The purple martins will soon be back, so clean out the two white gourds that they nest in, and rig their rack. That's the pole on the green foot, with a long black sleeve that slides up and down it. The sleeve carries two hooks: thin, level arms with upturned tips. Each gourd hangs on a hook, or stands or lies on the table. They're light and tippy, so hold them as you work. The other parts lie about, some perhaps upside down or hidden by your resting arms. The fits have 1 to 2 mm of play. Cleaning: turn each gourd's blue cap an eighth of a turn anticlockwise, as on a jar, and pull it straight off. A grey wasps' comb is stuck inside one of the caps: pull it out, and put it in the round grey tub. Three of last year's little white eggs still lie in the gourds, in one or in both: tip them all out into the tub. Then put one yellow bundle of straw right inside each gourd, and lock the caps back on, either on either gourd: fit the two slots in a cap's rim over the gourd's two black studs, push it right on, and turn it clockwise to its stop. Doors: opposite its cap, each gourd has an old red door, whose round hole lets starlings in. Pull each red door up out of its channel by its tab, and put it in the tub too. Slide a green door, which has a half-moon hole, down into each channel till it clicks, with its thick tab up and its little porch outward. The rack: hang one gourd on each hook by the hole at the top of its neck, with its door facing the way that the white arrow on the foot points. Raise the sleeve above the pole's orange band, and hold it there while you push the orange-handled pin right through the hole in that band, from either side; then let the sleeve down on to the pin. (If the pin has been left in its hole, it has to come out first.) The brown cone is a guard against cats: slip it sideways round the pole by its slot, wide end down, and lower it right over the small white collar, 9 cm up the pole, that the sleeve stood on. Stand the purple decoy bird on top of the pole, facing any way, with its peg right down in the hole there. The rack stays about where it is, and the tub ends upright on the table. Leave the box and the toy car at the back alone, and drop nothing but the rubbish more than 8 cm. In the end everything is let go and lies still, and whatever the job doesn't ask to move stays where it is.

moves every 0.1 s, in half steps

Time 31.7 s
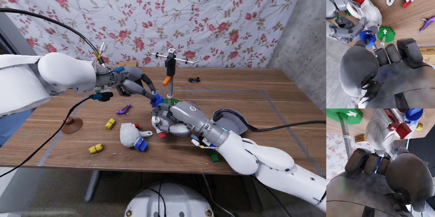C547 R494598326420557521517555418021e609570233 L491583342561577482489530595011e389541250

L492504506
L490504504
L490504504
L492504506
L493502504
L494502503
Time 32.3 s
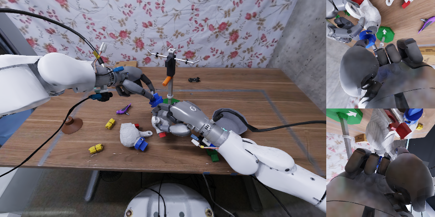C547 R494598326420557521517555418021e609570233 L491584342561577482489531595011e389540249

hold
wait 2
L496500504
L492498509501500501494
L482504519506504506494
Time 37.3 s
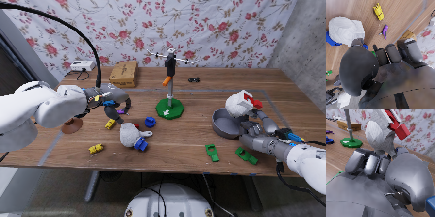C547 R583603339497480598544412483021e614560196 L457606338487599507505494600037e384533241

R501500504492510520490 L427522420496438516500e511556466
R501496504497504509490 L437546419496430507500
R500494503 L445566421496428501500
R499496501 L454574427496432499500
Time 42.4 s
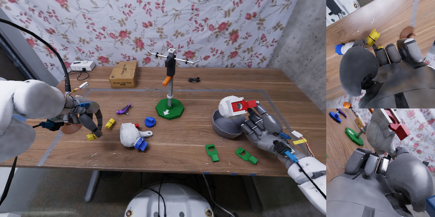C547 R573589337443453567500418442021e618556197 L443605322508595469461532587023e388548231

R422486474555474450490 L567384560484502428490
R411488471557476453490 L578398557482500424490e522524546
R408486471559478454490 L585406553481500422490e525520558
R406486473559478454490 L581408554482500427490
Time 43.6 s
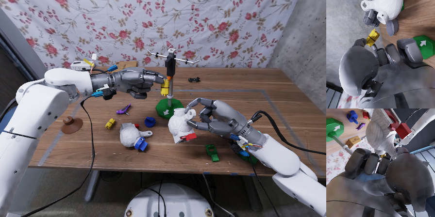C547 R517580316402513487516529406021e602575223 L502567341590499457535559572023e419574244

R489480506513496496490 L575520481493494470490e553536460
R501496507 L534524483496496484490e521516470
R500502500 L513526484497498494490
L500518492
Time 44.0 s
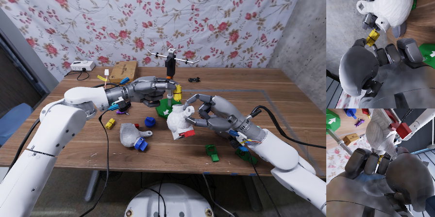C547 R517579317402514487517532407021e602575225 L509571338591489459539557572023e425579239

L500508497
hold
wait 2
L500506497501500499490
L501510493501500496490
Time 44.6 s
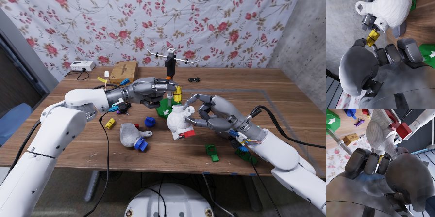C547 R517579317402514486517532407021e602575225 L509572337591488459540556572023e425579238

L503512491
L503512491
L501512490
L501510493
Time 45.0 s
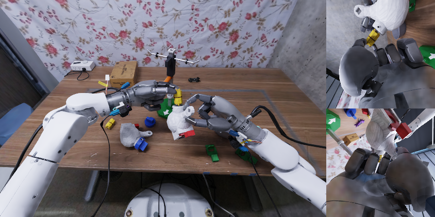C547 R517579317402514486518532407021e602575225 L510573336591487459540556572023e426579236

L501512493
L503514491
L501512493
L501512493
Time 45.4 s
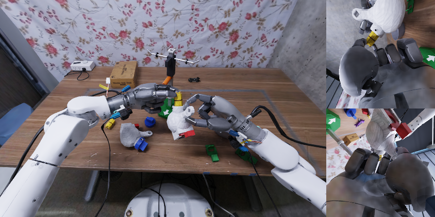C547 R517579317402514486518532407021e602575225 L510575335590487459540556572023e426580235

L500512492
L500512492
L503512491
L503512491
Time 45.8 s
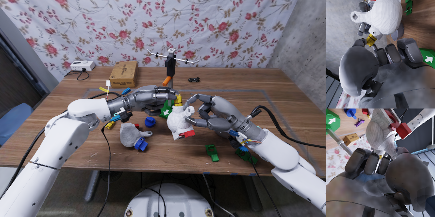C547 R517579317402514486518532407021e602575225 L510577333590487459540556572023e426580234

L501510493
L500512492
L501514490
L501512493
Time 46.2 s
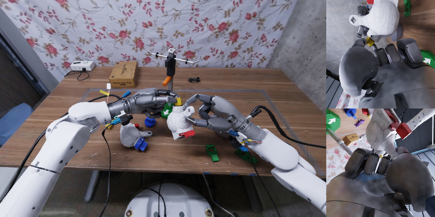C547 R517579317402514486518532407021e602575225 L510579332590487459540556572023e426580232

L501506496
hold
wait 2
L500500500500500500523
L500500500500500500523
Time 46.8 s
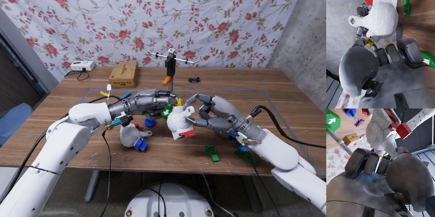C547 R517579317402514486518532407021e602575225 L510580332590487459540556572030e426580232

L500500500500500500516
hold
hold
hold
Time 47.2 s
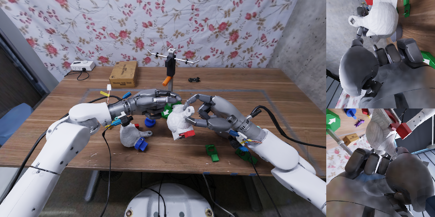C547 R517579317402514486518532407021e602575225 L510580332590487459540556572039e426580232

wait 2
L499498501
L497484511
L497470520
L483478528519500518500
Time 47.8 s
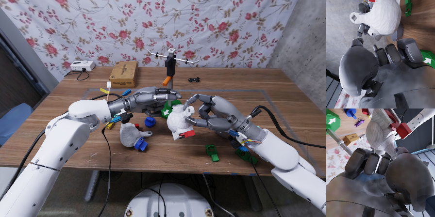C547 R517579317402514486518532407021e602575225 L510578334591489459539556573039e425580234

L469496531537500536500
L456514530547500552500
L455524526551500556500
L452534523554502559500
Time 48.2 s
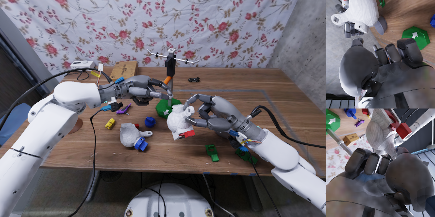C547 R517579317402514486518532407021e602575225 L502581340587534464522540589039e417575238

L452542523554504559500
L452552523553510557500
L451558522551516556500
L448572525549520556500
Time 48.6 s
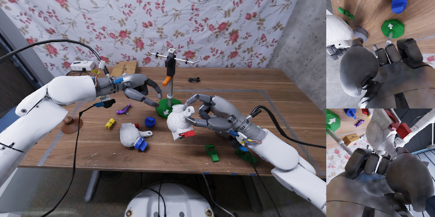C547 R517579317402514486518532407021e602575225 L493592344562576479519511597039e408569241

L445582527547524557500
L447588529546526556500
L447588529547528555500
L465578522532520539500
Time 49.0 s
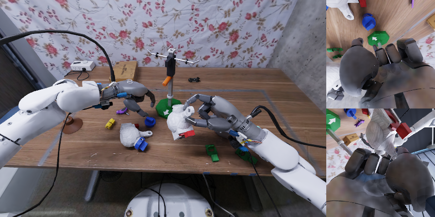C547 R517579317402514486518532407021e602575225 L483610349526596500537490592039e404564245

L480570514519512524500
L496548510509506511500
L503530503
L504510504
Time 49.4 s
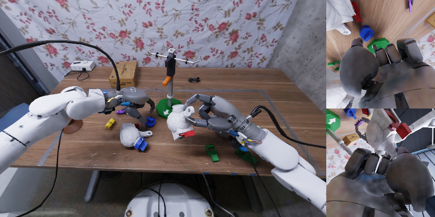C547 R517579317402514486518532407021e602575225 L482619350518598505541488590039e404564246

hold
hold
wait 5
L504514501501496499492
L507530504501492499492
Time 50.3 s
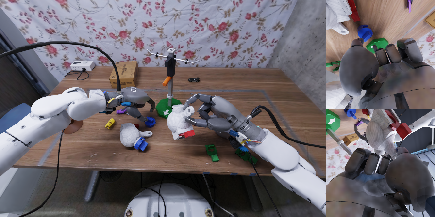C547 R517579317402514486518532407021e602575225 L482620352519598507540486591035e405564246

L508538500
L508536494
L504524499
L503520500
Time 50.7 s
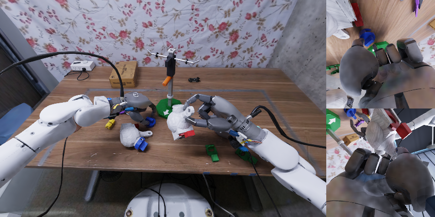C547 R517579317402514486518532407021e602575225 L483626352519598506538487591033e407566246

L503514500
L503510500
L501504501
hold
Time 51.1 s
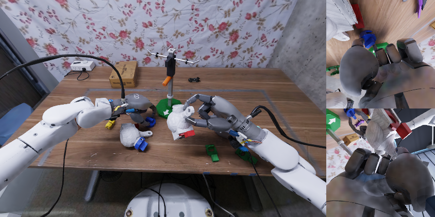C547 R517579317402514486518532407021e602575225 L483627352519598506538487592033e408566246

hold
hold
hold
L500500500500500500469
L500500500500500500469
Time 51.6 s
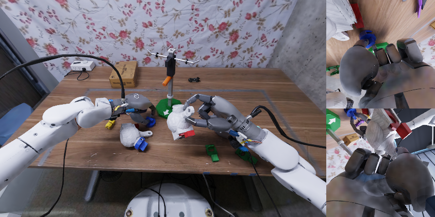C547 R517579317402514486518532407021e602575225 L484627352519598506538486591011e408566246

L500500500500500500493
L499500499500500500493
L499500499500500500493
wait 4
R489508506504504493490 L500496500
R476518510507506484490 L500490500
R449532523515512467490 L501474501
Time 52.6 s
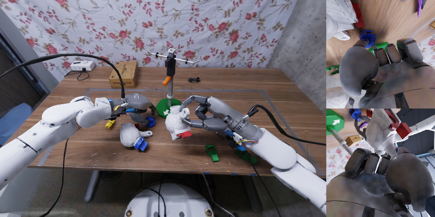C547 R513583318404525490518534408021e601576224 L484626351519598506538487591011e407566246

R428544533522518452490 L500462503
R417544539528520446490 L489436514499492496493
R411544539529520442490 L478416523494486492493
R427532529524516456490 L469400526486476483493
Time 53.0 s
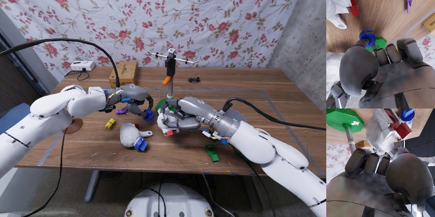C547 R498595327422561510521542412021e596579222 L481614353523597503531490594011e405565245

R439514516517510472490 L468396522479470476493
R468506507507506487490 L476400507467464468493
R486496500 L487406493460460461493
R497496500 L520414474456458465493
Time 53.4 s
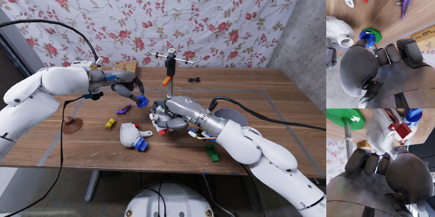C547 R492597328428568516522544413021e593580221 L476595354545588488504511599011e405566244

L543422461453460471493
L560450458467476479493
L555480467483486489493
L535504478493494496493
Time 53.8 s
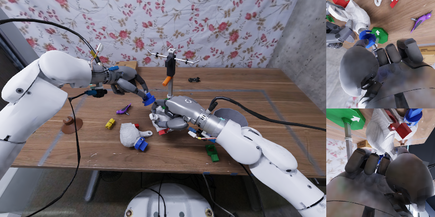C547 R492597328428568516522544413021e592580221 L485588348558579480489532594011e410569243

L524510484
L508508494
L504502499
hold
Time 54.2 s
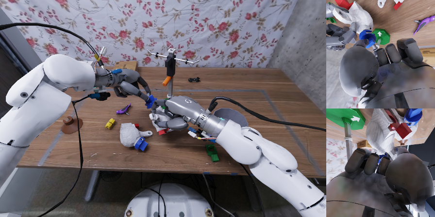C547 R492597328428567516522544413021e592580221 L486590346558579479489533594011e411570243

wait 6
L504504501
L508510500497502500493
L510510498
L507512499496502501493
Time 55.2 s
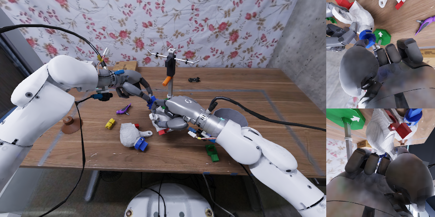C547 R492597328428567516522544413021e592580221 L488591346558578478490533594011e412570243

L507512496
L506512497
L504512496
L506514494
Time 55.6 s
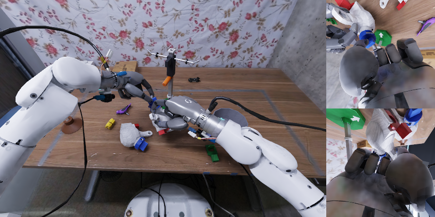C547 R492597328428567516522544413021e592580221 L489592346558579477490534594011e412571243

L504516493
L506516491
L507516490
L507516490
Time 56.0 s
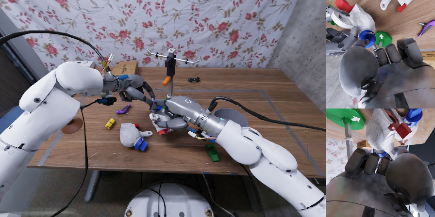C547 R492597328428568516522544413021e592580221 L490595345558578477490534593011e413571242

L504510493
L503504497
hold
L501502499
L500500500
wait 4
R503498500497494503490 L500500500507512493493
R507496501493488507490 L500500500514522489493
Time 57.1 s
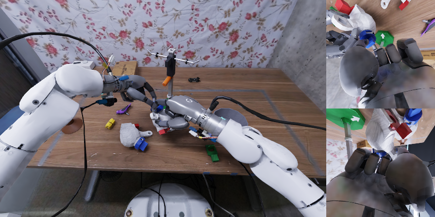C547 R493596328426566514523543413021e593580223 L491594344558578477497531595011e412571242

R508496500492482509490 L494504500514526486493
R509498503492482506490 L490508502514526486493
R509498506493484504490 L490508504514526486493
R509498506493486507490 L492506506514524486493
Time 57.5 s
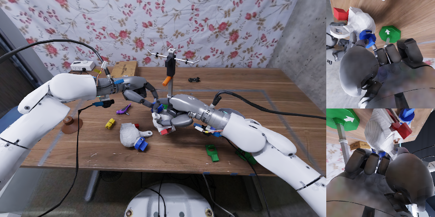C547 R494596328422562501531539413021e595578231 L492595344562574473520519596011e411570243

R510496507493486507490 L492504506514524486493
R511498508492484506490 L492506506514526486493
R511498511492484506490 L492506509514526486493
R511496514493486507490 L494504511515526487493
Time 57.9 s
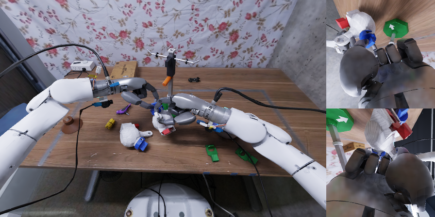C547 R496595327419557487538536415021e596576239 L491595343564570468540505592011e412568250

R509498514497494503490 L496502513510514493493
R506498511 L497502511
R503500506 L496502504
R503500503 L494504503
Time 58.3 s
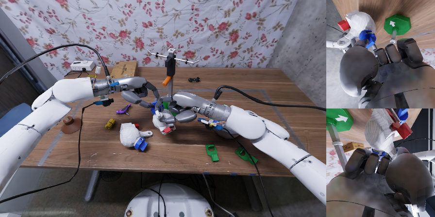C547 R496595329419556486539536415021e596576242 L491595344564570467544502590011e414567254

L494504503
L494504503
L496504501
L496504501
L496504501499500501530
L496504501499500501530
L496502501500498500520
hold
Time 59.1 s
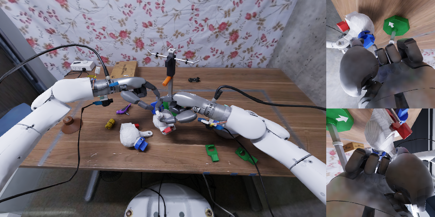C547 R496595329419557486540536415021e596576242 L490595345564570468543502590035e414567254

hold
hold
hold
L501498499
L500496500
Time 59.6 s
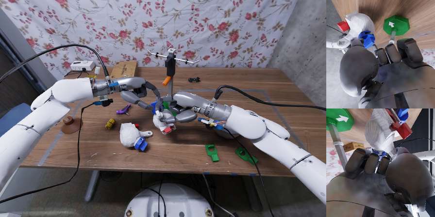C547 R496595329419557486539536415021e596576242 L490595345564570468543502590035e413567254

L496488504
L492482509
L486464517503502500500
L480452523506502503500
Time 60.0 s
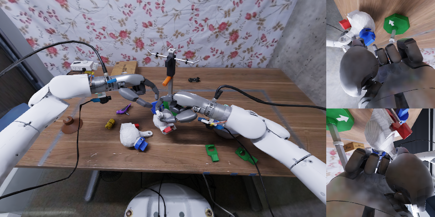C547 R496595329419557486539536415021e596575242 L489591346563570467544502590035e412565255

R507502515473506499490 L501434499526514520500
R516502532445512496490 L524422470547524535500
R520506537431516494490 L541416450560534542500
R520504537426516492490 L540430444561534543500
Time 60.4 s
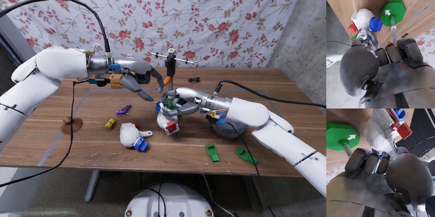C547 R500596336418550473530498405021e598574242 L493579339540590483560489579035e408561257

R517500528441512495490 L545460443563536542500
R513494524459508496490 L547486440563538539500
R506494514480504497490 L550520437561538538500
R501494507 L550540434561540535500
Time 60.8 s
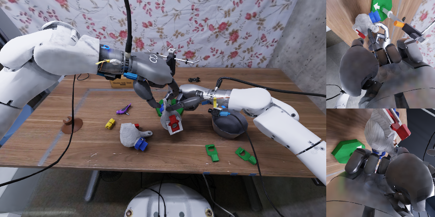C547 R502595341417544466525473407021e599573245 L501579329512597520582479553035e407561256

R499498499 L542554451544532524500
L534556471527522512500
L518542493511508506500
L511526497
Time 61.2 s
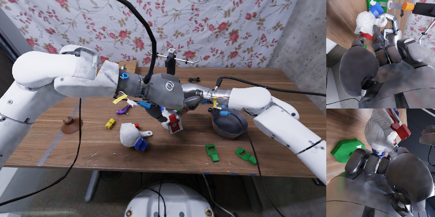C547 R502595341417544466525474407021e599573245 L506588325506593536590480539035e410565253

L504510501e497498500
L503506500
hold
hold
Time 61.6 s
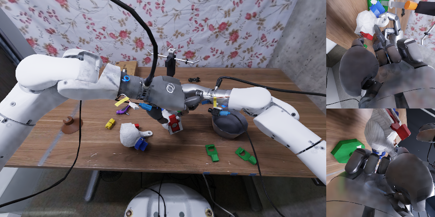C547 R502595341417544465525473407021e599573245 L507590324506593535590479539035e410565253

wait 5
L500512506501502493500
L500526511503504486500
L497534511500502489500
L500530506
